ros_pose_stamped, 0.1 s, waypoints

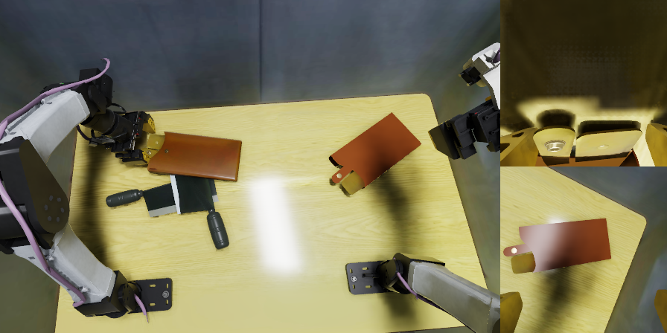R 269 -350 299, 46 0 -89, 40 -89 21, 93. L 379 272 13, -4 -35 -94, 99 -11 0, 72. Camera 94 17 697, 28 -2 -96, -7 -100 0
right_pose: {position: {x: 0.2687, y: -0.3504, z: 0.2990}, orientation: {x: 0.946, y: 0.225, z: 0.228, w: 0.055}}
right_gripper: {position: 0.0932}
left_pose: {position: {x: 0.3790, y: 0.2718, z: 0.0131}, orientation: {x: 0.733, y: 0.656, z: -0.133, w: 0.118}}
left_gripper: {position: 0.0721}

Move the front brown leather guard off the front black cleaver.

right_pose: {position: {x: 0.2684, y: -0.3504, z: 0.2992}, orientation: {x: 0.945, y: 0.226, z: 0.228, w: 0.057}}
right_gripper: {position: 0.0944}
left_pose: {position: {x: 0.3621, y: 0.2706, z: 0.0587}, orientation: {x: 0.731, y: 0.660, z: -0.135, w: 0.105}}
left_gripper: {position: 0.0316}
